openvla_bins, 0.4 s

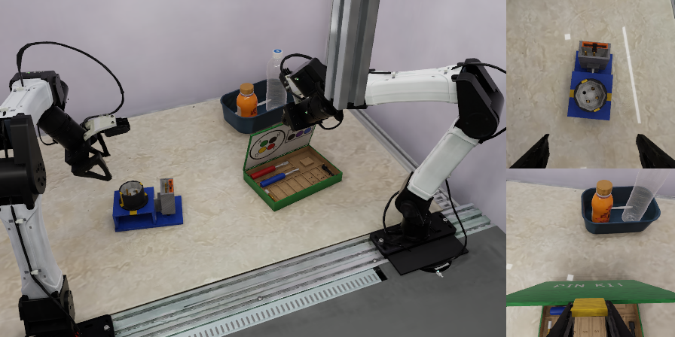R 91 -123 1272, -40 9 91, 85 -34 40, 30. L -331 -9 1155, 50 58 65, 26 61 -75, 79. Camera 909, -1 -77 -64

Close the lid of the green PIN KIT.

140 155 125 131 125 125 72 128 128 128 128 128 128 217
